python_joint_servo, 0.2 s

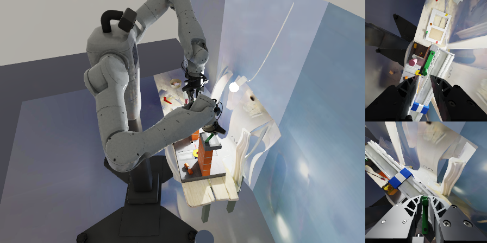R joints -56 -27 46 -116 49 59 22, 407 -160 295, 30 41 -86, 79 -62 -1, 13. L joints -36 -70 46 -113 44 -49 -17, 330 54 318, 1 -1 -100, 83 56 0, 23. Camera 272 -894 1058, -1 73 -69, 100 1 0
right.servo_j([-0.982, -0.464, 0.805, -2.019, 0.850, 1.035, 0.385])
right.gripper.move(0.013)
left.servo_j([-0.627, -1.216, 0.804, -1.972, 0.770, -0.863, -0.303])
left.gripper.move(0.023)

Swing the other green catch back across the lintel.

right.servo_j([-0.956, -0.431, 0.763, -2.034, 1.090, 1.037, 0.114])
right.gripper.move(0.011)
left.servo_j([-0.624, -1.277, 0.876, -1.959, 0.783, -0.789, -0.257])
left.gripper.move(0.021)
